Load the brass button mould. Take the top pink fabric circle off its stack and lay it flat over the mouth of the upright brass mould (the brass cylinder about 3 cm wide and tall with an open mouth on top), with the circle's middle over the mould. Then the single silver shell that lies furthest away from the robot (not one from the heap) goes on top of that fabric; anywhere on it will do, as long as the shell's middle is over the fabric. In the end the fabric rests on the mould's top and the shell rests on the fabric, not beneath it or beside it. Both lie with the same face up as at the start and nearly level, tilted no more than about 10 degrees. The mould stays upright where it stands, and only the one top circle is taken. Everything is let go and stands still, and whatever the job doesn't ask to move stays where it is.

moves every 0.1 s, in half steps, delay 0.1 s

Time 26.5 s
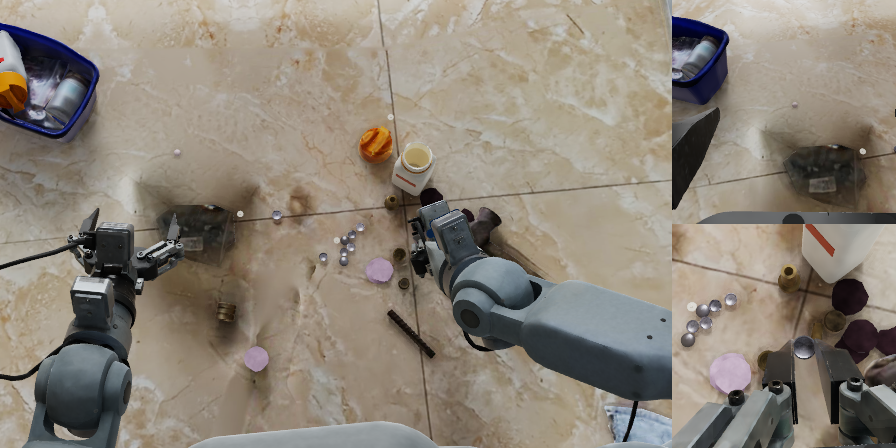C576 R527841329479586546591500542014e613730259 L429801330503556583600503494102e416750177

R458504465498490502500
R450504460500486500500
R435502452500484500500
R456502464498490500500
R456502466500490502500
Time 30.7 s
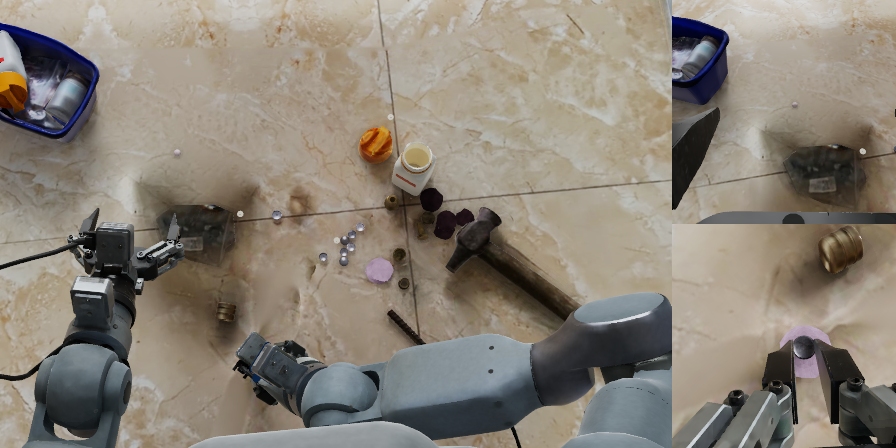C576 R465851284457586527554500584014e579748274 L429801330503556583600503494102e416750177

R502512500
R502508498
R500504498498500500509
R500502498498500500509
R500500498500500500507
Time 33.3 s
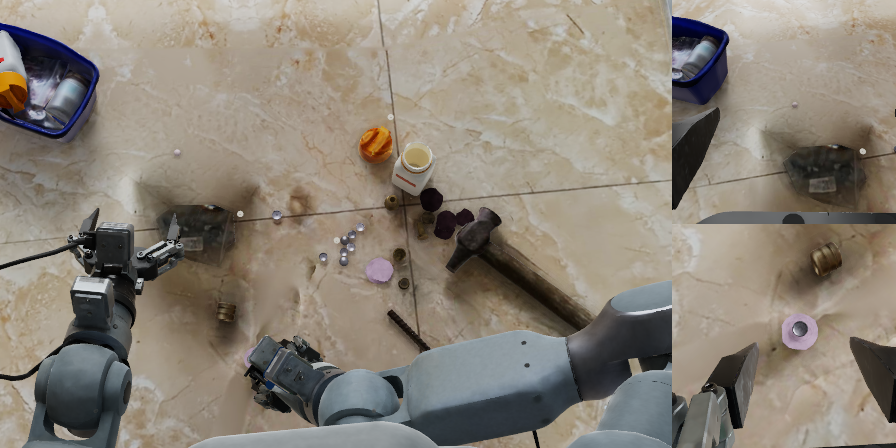C576 R471836280457586527554501584059e588742276 L429801330503556583600503494102e416750177

hold
hold
hold
hold
hold
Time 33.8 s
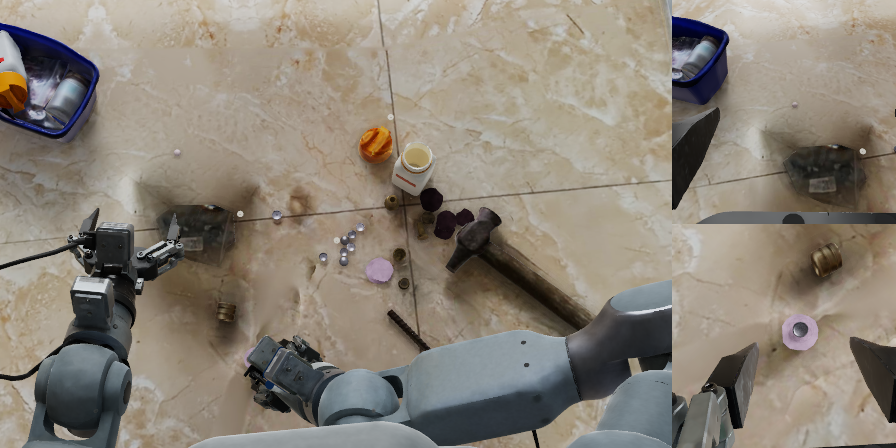C576 R471836280457586527554501584059e588742276 L429801330503556583600503494102e416750177

hold
hold
hold
hold
hold
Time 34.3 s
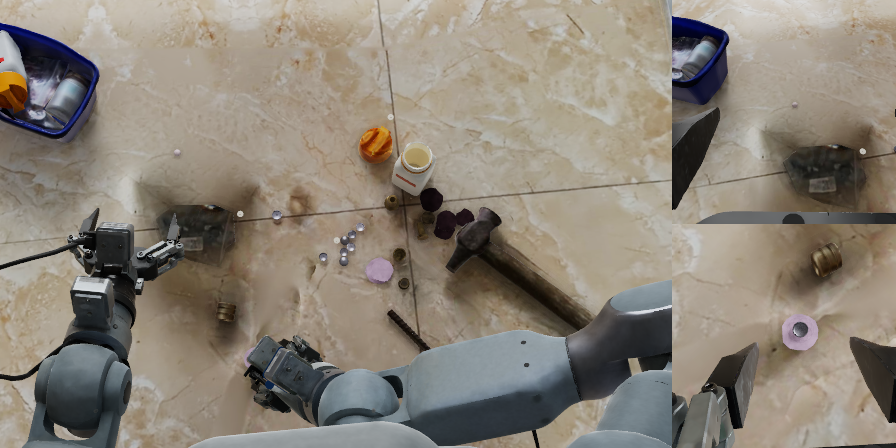C576 R471836280457586527554501584059e588742276 L429801330503556583600503494102e416750177

done
